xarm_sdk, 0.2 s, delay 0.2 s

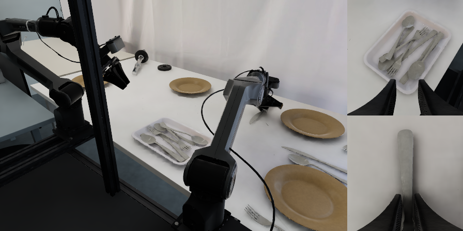R 634 -162 20, 59 -1 -81, -1 -100 1, 14. L 114 127 219, 39 -56 -74, -82 -57 0, 25. Camera -320 -487 510, 65 58 -49, 67 -74 0
right.set_servo_cartesian([633.7, -161.8, 20.2, 179.4, -36.3, -0.1])
right.set_gripper_position(118)
left.set_servo_cartesian([114.4, 127.5, 218.7, -179.7, -42.7, -55.7])
left.set_gripper_position(213)

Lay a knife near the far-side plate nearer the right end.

right.set_servo_cartesian([637.7, -161.7, 13.7, 179.4, -37.7, 0.0])
right.set_gripper_position(240)
left.set_servo_cartesian([114.2, 127.6, 218.5, -179.7, -42.6, -55.7])
left.set_gripper_position(210)
